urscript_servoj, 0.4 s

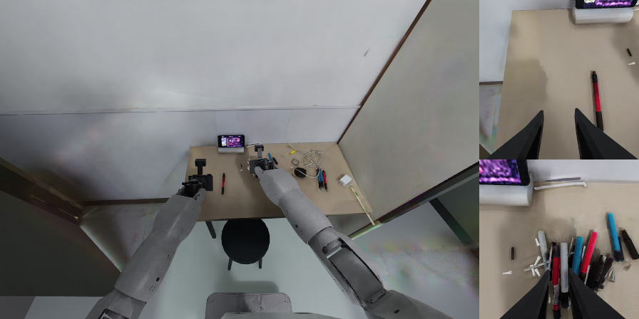R joints -24 -6 33 61 -37 -36 -24, 725 -36 48, 64 8 -76, 10 -100 -2, 23. L joints 3 24 -21 -94 44 42 -28, 608 220 97, 68 -1 -74, -1 -100 0, 36. Torso joints -165. Base. Head 0 53. Camera 162 62 841, 60 -1 -80, 0 -100 1
servoj([-0.4260, -0.1010, 0.5712, 1.0697, -0.6487, -0.6298, -0.4240]) # right
rq_move(190) # right
servoj([0.0574, 0.4242, -0.3651, -1.6456, 0.7682, 0.7381, -0.4860]) # left
rq_move(152) # left
set_torso([-0.165])
set_base([0.000, 0.000, 0.0000])
set_head([0.0000, 0.9243])

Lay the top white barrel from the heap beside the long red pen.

servoj([-0.4322, -0.1059, 0.5810, 1.0086, -0.6446, -0.5870, -0.4044]) # right
rq_move(198) # right
rq_move(149) # left
set_base([0.000, 0.000, -0.0006])
